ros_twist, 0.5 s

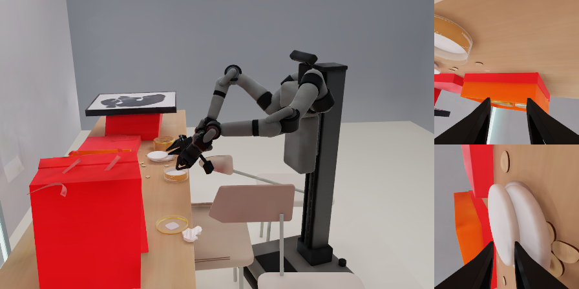R 553 -309 41, 92 -17 -36, -36 7 -93, 20. L 599 94 132, 44 -51 -74, 62 77 -16, 35. Camera 992 1643 804, -32 -88 -34, -94 34 0

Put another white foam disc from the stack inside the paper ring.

right_twist: {linear: {x: 0.029, y: -0.004, z: -0.001}, angular: {x: 0.00, y: 0.00, z: 0.00}}
right_gripper: {position: 0.022}
left_twist: {linear: {x: 0.000, y: 0.000, z: 0.000}, angular: {x: 0.00, y: 0.00, z: 0.00}}
left_gripper: {position: 0.036}
